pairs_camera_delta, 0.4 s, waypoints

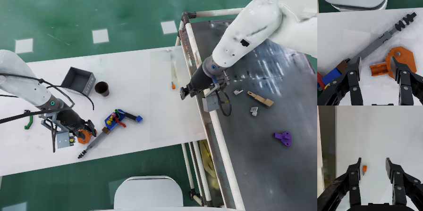R 126 -41 683, -15 29 94, -94 27 -23, 41. L -325 142 725, 15 56 82, -98 21 3, 50. Camera 809, 5 -32 -95

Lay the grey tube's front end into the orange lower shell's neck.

R: position x=+1 y=+1 z=+0 rotation rx=-0.1 ry=+0.0 rz=+0.0 grip=+1 | L: position x=+30 y=-3 z=+3 rotation rx=+4.5 ry=+9.0 rz=+37.6 grip=+1
